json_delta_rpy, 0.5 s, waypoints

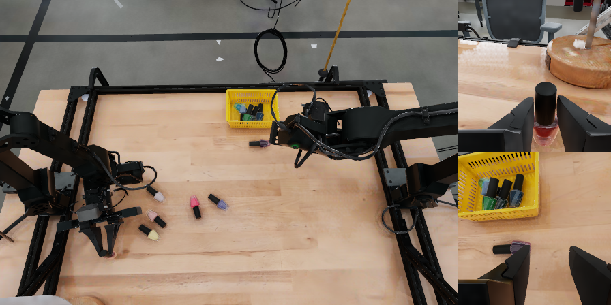R 146 -164 117, 59 19 -78, -1 -97 -24, 28. L -123 296 52, -95 -19 -26, -20 98 0, 15. Camera -197 13 742, 42 -1 -91, -2 -100 0

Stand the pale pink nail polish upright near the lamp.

{"right": {"position": {"x": 0.0, "y": 0.1, "z": 0.0}, "grip": 0.36}, "left": {"position": {"x": 8.0, "y": -1.6, "z": 7.0}, "rotation": {"roll": -0.2, "pitch": -1.2, "yaw": 0.5}, "grip": 0.42}}
